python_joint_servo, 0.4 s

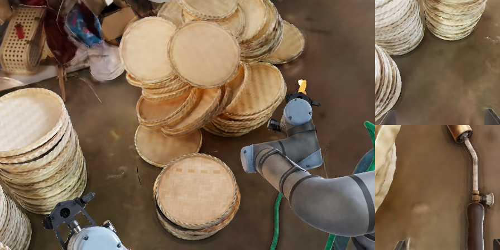R joints -116 -100 -121 -27 78 28, 425 -638 125, 24 -36 -90, -83 -55 -1, 88. L joints -76 -53 -111 -76 83 12, 374 146 430, 50 0 -86, 1 -100 0, 88. Camera -93 210 1408, 47 -37 -80, -62 -79 0
right.servo_j([-2.023, -1.745, -2.105, -0.475, 1.355, 0.491])
right.gripper.move(0.088)
left.servo_j([-1.329, -0.933, -1.939, -1.325, 1.455, 0.202])
left.gripper.move(0.088)

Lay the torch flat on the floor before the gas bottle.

right.servo_j([-2.120, -1.854, -2.125, -0.357, 1.341, 0.519])
